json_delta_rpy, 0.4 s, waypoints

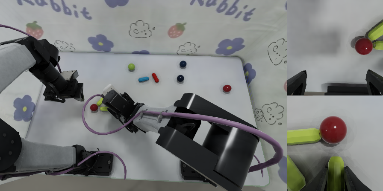R 254 152 20, 47 50 -73, 74 -67 2, 19. L 230 308 102, -22 -3 -98, 10 -99 1, 74. Camera 79 3 606, 33 3 -94, 4 -100 -2

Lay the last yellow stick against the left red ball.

{"right": {"position": {"x": 1.0, "y": 5.8, "z": -1.3}, "rotation": {"roll": 1.8, "pitch": -0.2, "yaw": -0.2}, "grip": 0.06}, "left": {"position": {"x": -0.2, "y": -0.2, "z": -0.1}, "rotation": {"roll": 0.2, "pitch": -0.2, "yaw": 0.1}}}
